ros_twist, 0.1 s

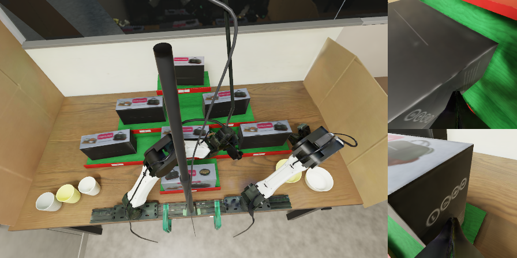R 311 -516 88, 79 51 -33, 54 -84 -3, 0. L 315 -258 84, 47 -71 -52, 2 59 -80, 0. Camera -188 -26 972, 54 -1 -84, -6 -100 -3

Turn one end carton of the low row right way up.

right_twist: {linear: {x: -0.025, y: 0.021, z: 0.058}, angular: {x: 0.09, y: 0.12, z: -0.03}}
right_gripper: {position: 0.000}
left_twist: {linear: {x: -0.006, y: 0.010, z: 0.066}, angular: {x: -0.09, y: 0.16, z: -0.24}}
left_gripper: {position: 0.000}
